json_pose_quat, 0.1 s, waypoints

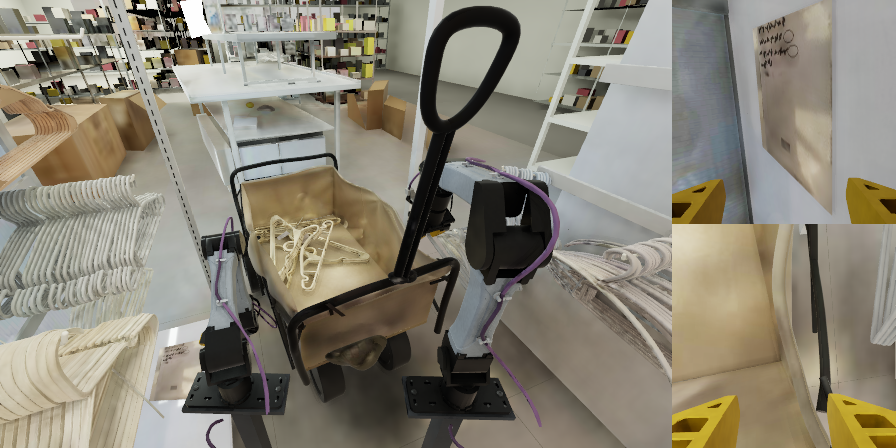R 355 -221 495, 35 -2 -94, 27 -95 12, 39. L 257 441 110, 0 81 -59, 15 -58 -80, 59. Camera -321 3 975, 84 3 -55, 3 -100 -1
{"right": {"position": [0.355, -0.221, 0.495], "rotation": [0.038, 0.973, 0.146, 0.175], "gripper": 0.039}, "left": {"position": [0.257, 0.441, 0.110], "rotation": [0.452, -0.889, -0.066, -0.035], "gripper": 0.059}}

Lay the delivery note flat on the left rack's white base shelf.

{"right": {"position": [0.355, -0.221, 0.496], "rotation": [0.037, 0.973, 0.148, 0.173], "gripper": 0.040}, "left": {"position": [0.261, 0.445, 0.119], "rotation": [0.468, -0.880, -0.074, -0.045], "gripper": 0.060}}
